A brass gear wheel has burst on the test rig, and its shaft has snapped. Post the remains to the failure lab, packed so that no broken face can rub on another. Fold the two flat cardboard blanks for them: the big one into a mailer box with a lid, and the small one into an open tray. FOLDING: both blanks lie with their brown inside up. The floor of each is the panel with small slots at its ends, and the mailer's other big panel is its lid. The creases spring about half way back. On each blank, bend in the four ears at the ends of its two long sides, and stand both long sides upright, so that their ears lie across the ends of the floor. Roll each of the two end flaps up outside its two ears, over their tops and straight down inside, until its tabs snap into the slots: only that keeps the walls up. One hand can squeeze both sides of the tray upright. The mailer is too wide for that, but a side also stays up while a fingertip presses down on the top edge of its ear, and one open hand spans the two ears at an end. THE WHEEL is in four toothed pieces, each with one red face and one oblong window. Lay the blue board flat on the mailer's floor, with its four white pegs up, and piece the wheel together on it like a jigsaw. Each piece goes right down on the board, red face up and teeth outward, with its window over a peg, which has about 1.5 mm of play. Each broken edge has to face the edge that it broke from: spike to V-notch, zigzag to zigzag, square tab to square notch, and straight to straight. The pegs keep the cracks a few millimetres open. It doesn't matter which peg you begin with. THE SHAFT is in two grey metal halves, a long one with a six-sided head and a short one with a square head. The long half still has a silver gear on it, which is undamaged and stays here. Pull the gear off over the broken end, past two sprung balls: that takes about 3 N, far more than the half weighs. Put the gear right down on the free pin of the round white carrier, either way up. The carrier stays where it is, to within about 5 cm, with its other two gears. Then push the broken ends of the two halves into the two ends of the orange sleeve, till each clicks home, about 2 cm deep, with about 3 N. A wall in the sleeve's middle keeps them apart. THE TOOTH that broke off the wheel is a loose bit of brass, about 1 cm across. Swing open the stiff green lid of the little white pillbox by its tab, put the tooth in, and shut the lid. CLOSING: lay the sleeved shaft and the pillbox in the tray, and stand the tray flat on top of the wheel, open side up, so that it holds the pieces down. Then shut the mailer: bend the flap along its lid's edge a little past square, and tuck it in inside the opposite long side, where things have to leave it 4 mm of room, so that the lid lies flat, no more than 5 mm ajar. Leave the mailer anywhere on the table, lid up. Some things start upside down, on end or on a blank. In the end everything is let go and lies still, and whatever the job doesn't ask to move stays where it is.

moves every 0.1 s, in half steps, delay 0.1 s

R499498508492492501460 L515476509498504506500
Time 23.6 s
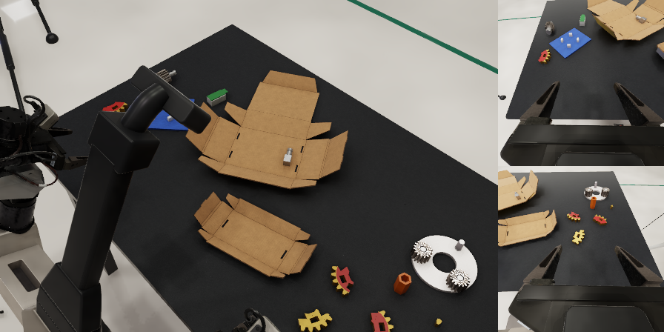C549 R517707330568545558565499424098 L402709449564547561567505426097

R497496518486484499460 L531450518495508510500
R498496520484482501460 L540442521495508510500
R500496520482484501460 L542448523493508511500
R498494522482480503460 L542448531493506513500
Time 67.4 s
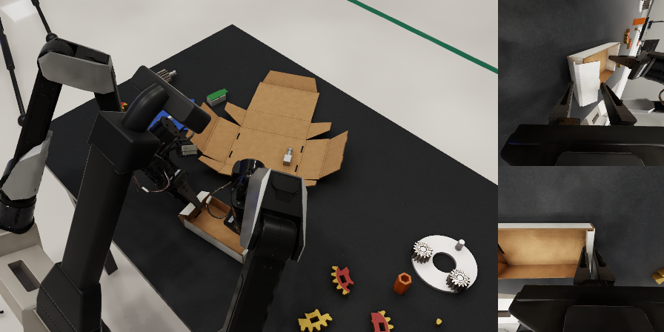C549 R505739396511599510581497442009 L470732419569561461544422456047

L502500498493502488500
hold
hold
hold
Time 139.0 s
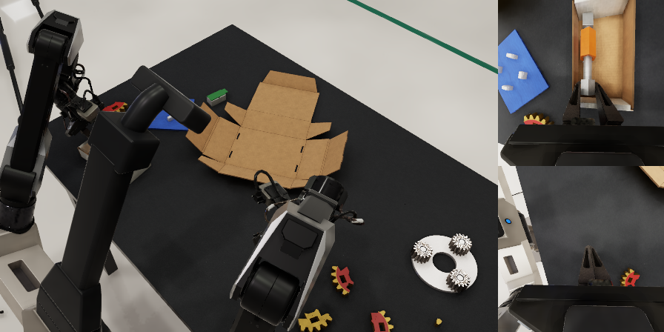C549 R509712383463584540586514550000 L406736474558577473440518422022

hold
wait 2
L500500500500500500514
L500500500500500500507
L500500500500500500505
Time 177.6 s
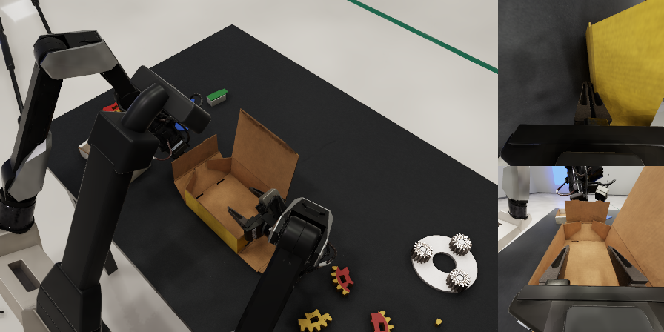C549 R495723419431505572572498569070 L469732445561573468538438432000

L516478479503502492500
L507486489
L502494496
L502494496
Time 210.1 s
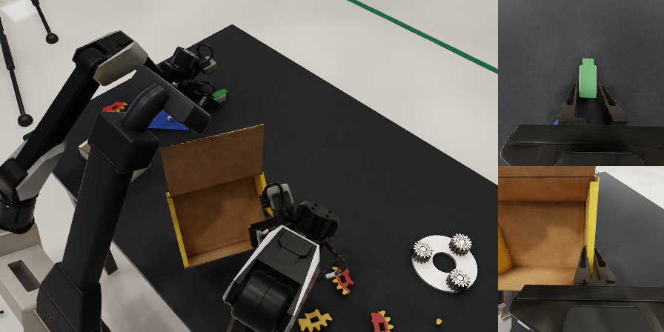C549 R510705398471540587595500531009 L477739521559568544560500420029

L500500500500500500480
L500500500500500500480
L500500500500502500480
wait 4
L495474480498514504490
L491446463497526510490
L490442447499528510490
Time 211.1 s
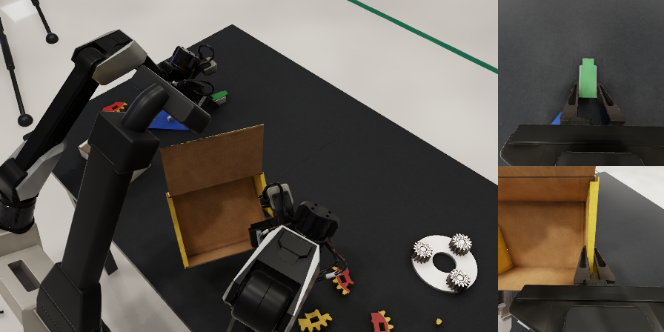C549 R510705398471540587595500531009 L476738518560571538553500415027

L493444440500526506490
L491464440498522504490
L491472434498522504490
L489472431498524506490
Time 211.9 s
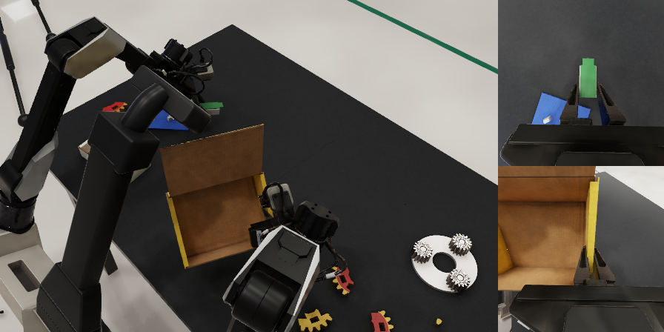C549 R510705398471540587595500531009 L474727495562577515521502402027

L503478438498522500490
L507480429496526502490
L507484435496524502490
L511482437498524502490
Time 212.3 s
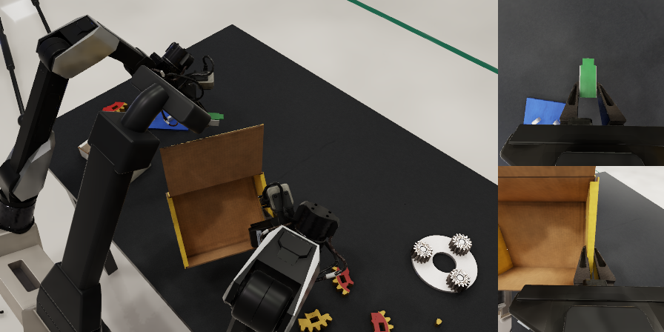C549 R510705398471540587595500531009 L474724482561579503504500400027

L513482433498526500490
L515482439498522500490
L513482439498522500490
L515482433498526498490
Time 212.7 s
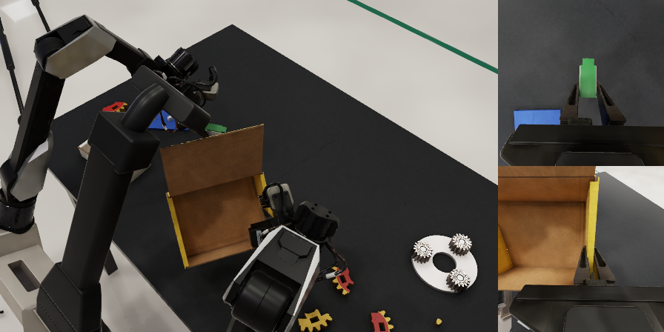C549 R510705398471540587595500531009 L477722470560580491487498401027

L514484441498524498490
L513484439498524498490
L515484433498526496490
L511486439498522496490
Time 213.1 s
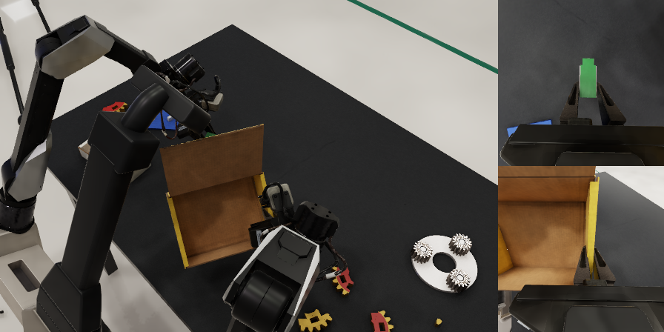C549 R510705398471540587595500531009 L479720459558579481473497404027

L511486439496522496490
L513484431496526496490
L513486437496524496490
L513488439496524496490
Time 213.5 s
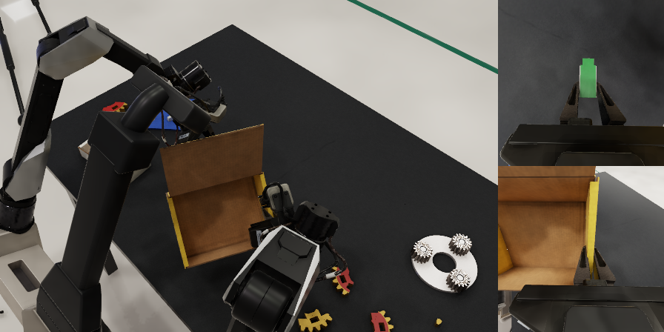C549 R510705398471540587595500531009 L482716445556577468455496411027

L515488433496526496490
L515490439496524496490
L522488440496524494490
L531486437496526494490
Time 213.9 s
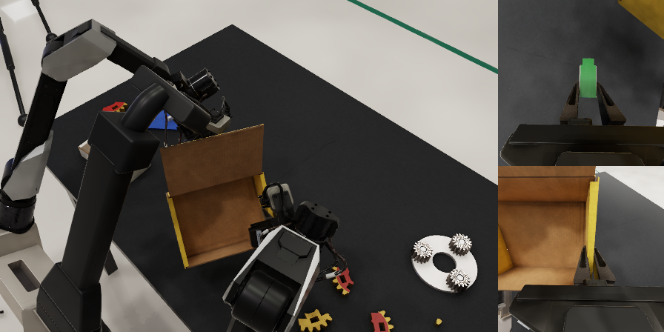C549 R510705398471540587595500531009 L485714433552574458440496420027

L530488444496522494490
L536488449496522494490
L539488453496524494490
L543488457494520494490
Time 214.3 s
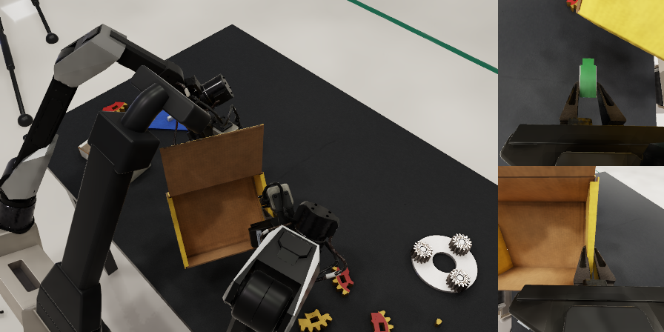C549 R510705398471540587595500531009 L491710423547571448428497431027

L526498474496512498490
L520502476498510498490
L518500475498510498490
L518498475498510496490
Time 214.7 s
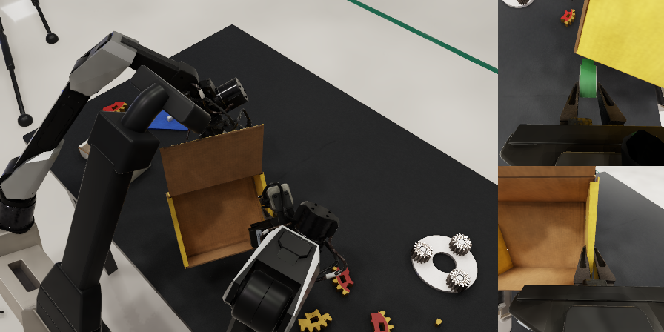C549 R510705398471540587595500531009 L497709417544568442422498438027

L514500479498510496490
L511500481498508498490
L511496481496508498490
L510494479496508496490
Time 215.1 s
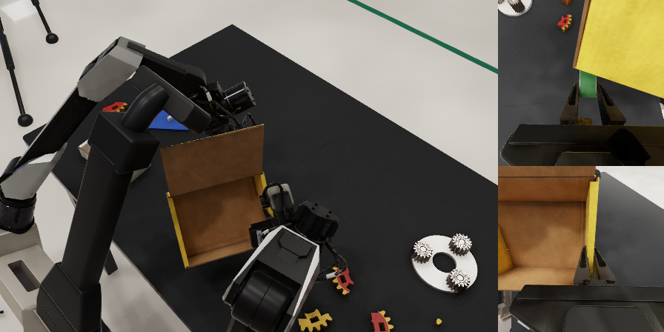C549 R510705398472540587595500531009 L499709415542568439419498442027

L512492475496508494490
L512488473496508494490
L508486477494506496490
L506486479494506494490
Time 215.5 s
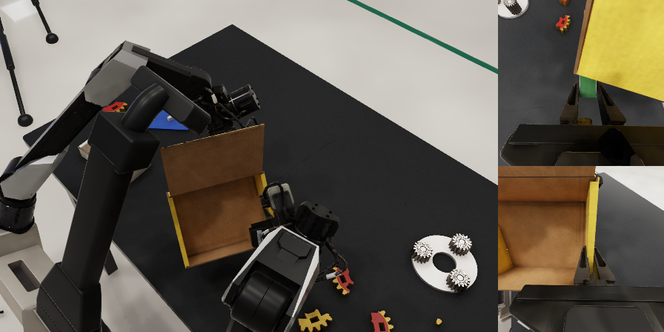C549 R510704398472540587595500531009 L501710414540568439417498444027

L504484480496506494490
L505482482496504494490
L505482482494504494490
L503482482494504494490
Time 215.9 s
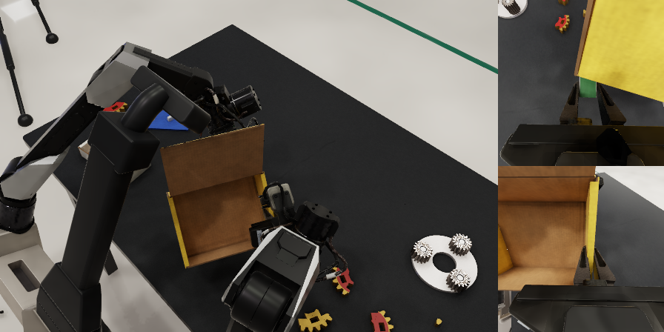C549 R510705398472540587595500531009 L501711413540568438417498445027

L503484482496504494490
L503484484496504494490
L503484484496504494490
L503484484496504496490
L503484484496504496490
L503484484496504494490
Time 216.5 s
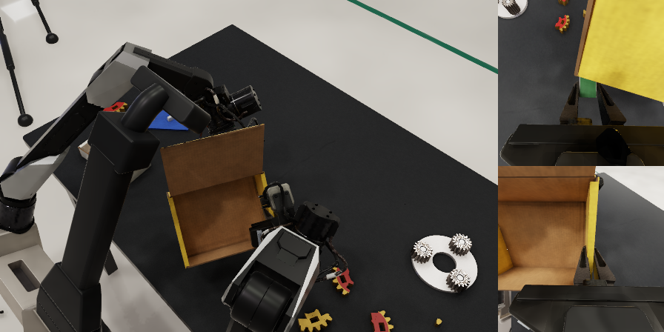C549 R510704398472540587595500531009 L501711413539568438417498445027

L503484484496502494490
L503484484496502494490
L501482484496504496490
L501482484496504496490
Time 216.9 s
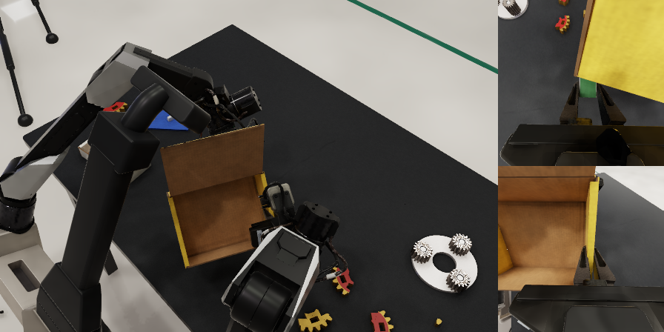C549 R510704398472540587595500531009 L501711413540568438417499445027

L503484484496504494490
L503484484496504494490
L503484484494504496490
L489494509494502496490
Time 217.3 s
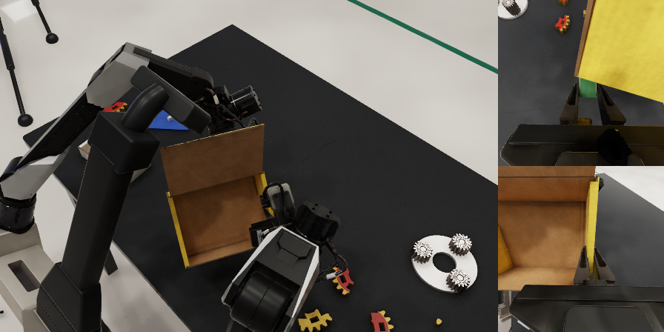C549 R510704398472540587595500531009 L501711413540568438417498445027

L474502534496502494490
L464508559
R504504500 L472510554502496502490
L462510555504492506490
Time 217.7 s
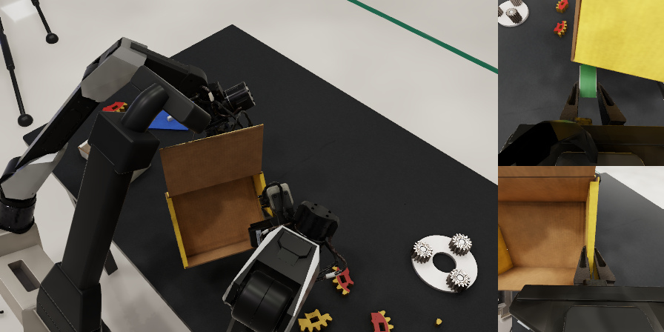C549 R509705398471540587595500532009 L498710416540563433414500448027

L448506554504494506490
L437502565504490506490
R500514502494510502492 L435496565504490504490
R498530504488518503492 L432494561504492504490
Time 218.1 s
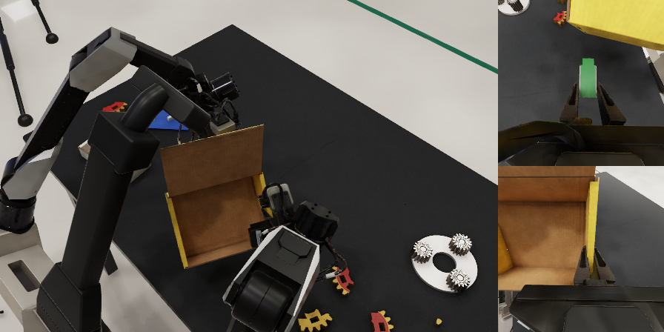C549 R510705398473541587595500530009 L489710425542563434416499446027

R490538503484518505493 L432494561504490504490
R490540503484518507492 L430496559504490506490
R490536505484518507492 L430496559504492506490
R492536503484516507493 L432496557504492506490
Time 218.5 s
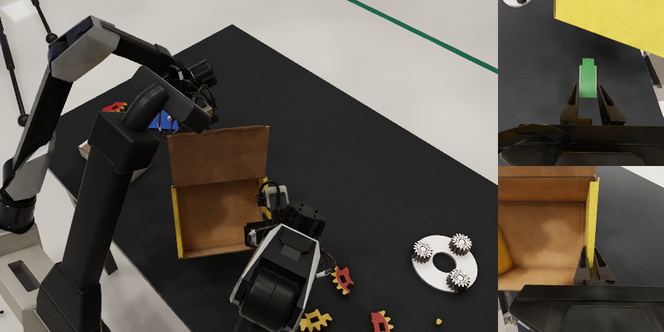C549 R510712399485549586599505515009 L477708434544563436418500443027

R492528503484516507493 L432496557504490506490
R492522505484518505493 L430496555504490506490
R492516505484518505493 L430498555504490506490
R492518507483522507492 L453502538503492508490
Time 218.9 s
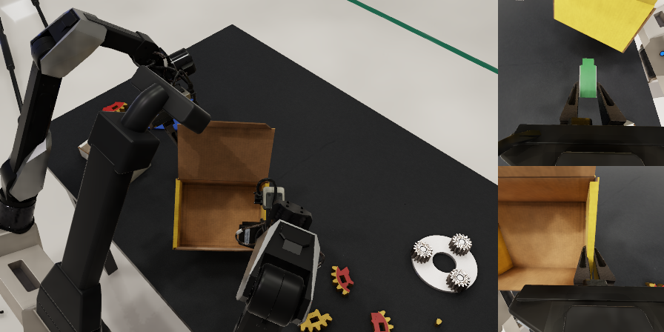C549 R509718399494559581600510500009 L466706444546563437419501441027

R493520509481526507493 L477506520503494508490
R491522509479526508493 L489506509502496506490
R491524509479526508493 L491506509502496506490
R493522511479526508492 L490506507502498506490
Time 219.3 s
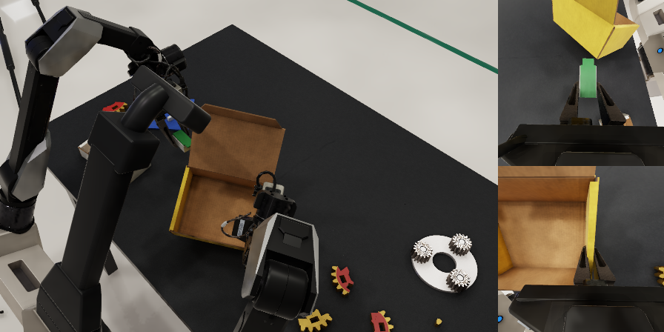C549 R509722400506570571597513478009 L462705446547563438420500440027

R491524511477526508493 L490508507
R491520511476528506492 L494506506
R491520511476528506493 L496504504
R491518511479526508492 L498502502
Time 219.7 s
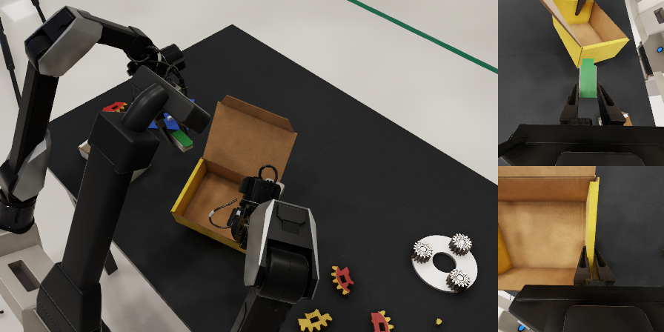C549 R508726401517581556589512456009 L461706447546564439421499439027

R493518511479526508492
R493518509477528508492
R491518511477528508492
R493520511480520505493
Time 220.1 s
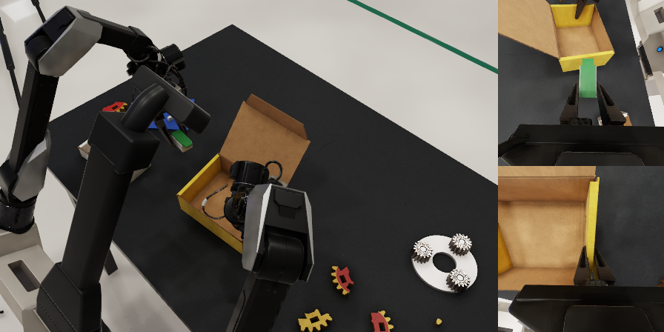C549 R507729402522590537576508436009 L461706447546565439421499439027

R493520511484514503493
R494520506486514503493
R494518504492506503493
R498518502
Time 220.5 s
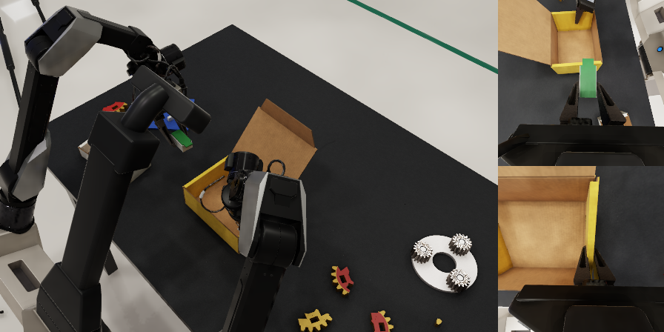C549 R507732403523594526568503427009 L461706447546565439421499439027

R500516500
R500510500
R500504498
R500504498
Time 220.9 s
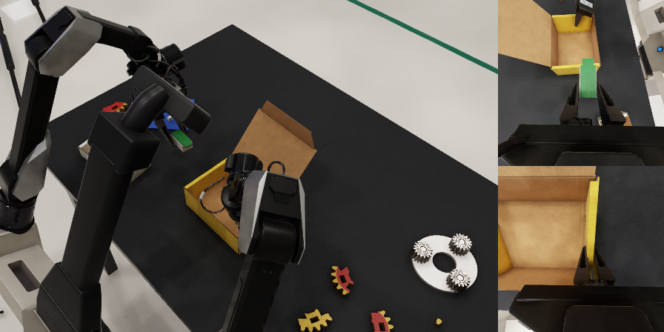C549 R507734403523594525568503427009 L461706447546565439421499439027

R498504498
R498504498
R498504498
R500504498
R498504498
R498504498
R500504498
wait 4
R500502498500500500524
R498502498500500500524
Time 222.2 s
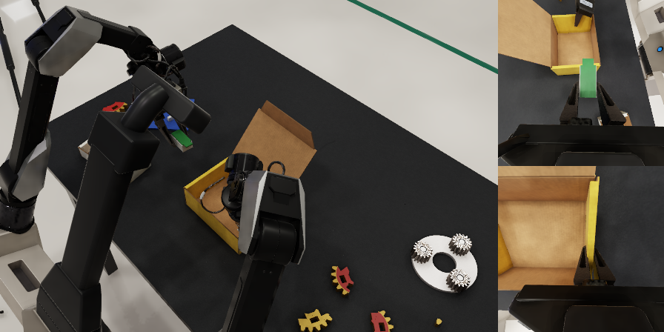C549 R507734404523594526568503427009 L461706447546565439421499439027

R500500500500500498517
R502494504
R502494504
R502494504
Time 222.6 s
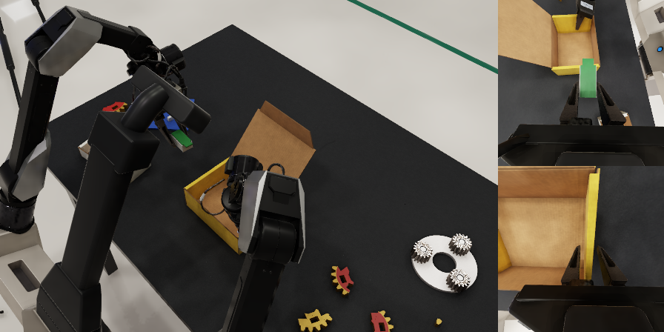C549 R506735403523594525568503427031 L461706447546565439421499439027

R502496502
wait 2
R498476500
R498452500
R500420504
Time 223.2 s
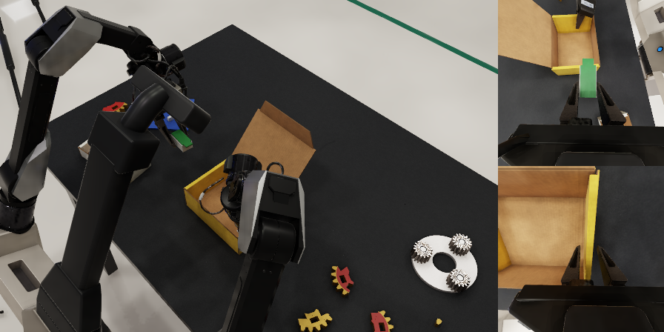C549 R506734403523594524569501427031 L461706447546565439421499439027

R502400506
R502432506
R502470506
R504496500
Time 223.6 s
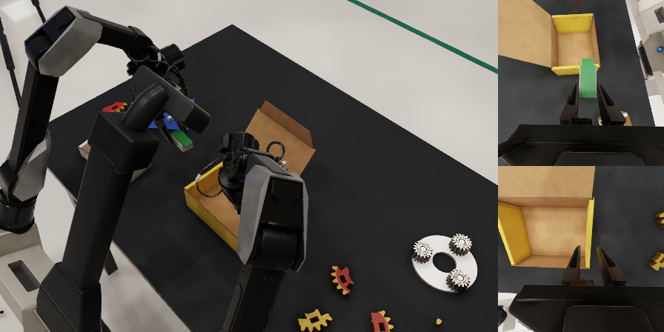C549 R506719404523594526569503427031 L461706447546565439421499439027

hold
hold
hold
hold
R487496511506488504469
